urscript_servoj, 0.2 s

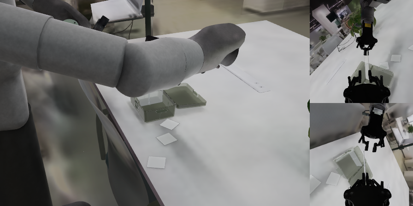R joints 73 24 -87 -55 16 -47 51, 487 11 164, -13 80 -59, 48 57 67, 1. L joints -66 69 105 -124 -38 6 24, 429 92 172, 75 -59 -31, -65 -56 -51, 21. Camera 82 -830 613, 34 79 -51, 92 -39 0
servoj([1.2827, 0.4175, -1.5201, -0.9589, 0.2837, -0.8217, 0.8934]) # right
rq_move(250) # right
servoj([-1.1465, 1.2001, 1.8295, -2.1606, -0.6625, 0.0982, 0.4188]) # left
rq_move(177) # left

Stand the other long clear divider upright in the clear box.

servoj([1.2951, 0.3828, -1.5280, -0.9067, 0.3443, -0.8183, 0.9614]) # right
rq_move(255) # right
servoj([-1.1156, 1.1718, 1.8435, -2.1737, -0.6348, 0.1239, 0.5045]) # left
